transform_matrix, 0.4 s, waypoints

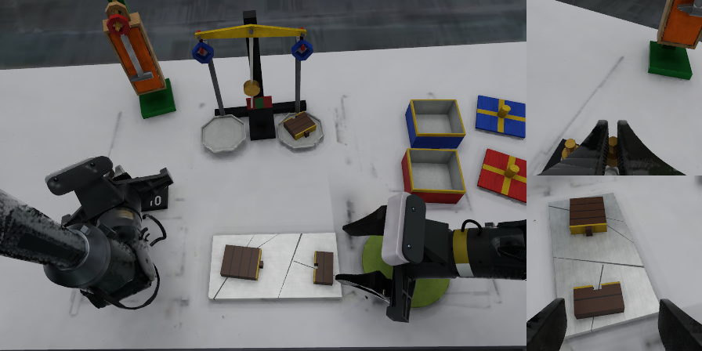R 192 -96 64, 23 78 -58, 96 -29 0, 66. L 335 259 77, 86 33 -40, 40 -91 10, 7. Camera 17 -2 569, 52 5 -85, -2 -100 -7
right matrix: 0.168 0.958 0.233 0.192 0.551 -0.288 0.784 -0.096 0.818 -0.004 -0.576 0.064; gripper: 0.066
left matrix: 0.331 0.397 0.856 0.335 0.242 -0.913 0.330 0.259 0.912 0.098 -0.398 0.077; gripper: 0.007

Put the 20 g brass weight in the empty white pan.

right matrix: 0.116 0.983 0.142 0.197 0.595 -0.183 0.783 0.010 0.796 -0.006 -0.606 0.059; gripper: 0.067
left matrix: 0.353 0.196 0.915 0.363 0.167 -0.975 0.145 0.225 0.920 0.101 -0.377 0.097; gripper: 0.000
